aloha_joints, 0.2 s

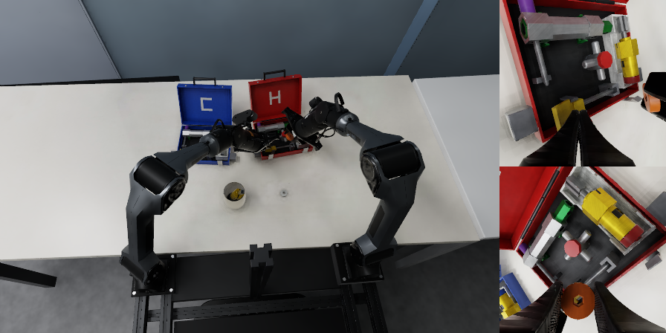R joints 13 106 -67 26 35 37, 395 -144 95, 31 32 -90, -62 -65 -44, 29. L joints -36 115 -79 -27 25 -20, 378 -62 67, 31 -59 -75, -11 -80 59, 0. Camera -153 26 922, 47 -3 -88, -5 -100 0
[-0.627, 2.011, -1.385, -0.474, 0.433, -0.345, 0.00, 0.228, 1.849, -1.163, 0.462, 0.612, 0.643, 0.29]

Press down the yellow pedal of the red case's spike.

[-0.631, 2.005, -1.384, -0.456, 0.425, -0.352, 0.00, 0.225, 1.854, -1.168, 0.469, 0.613, 0.639, 0.16]
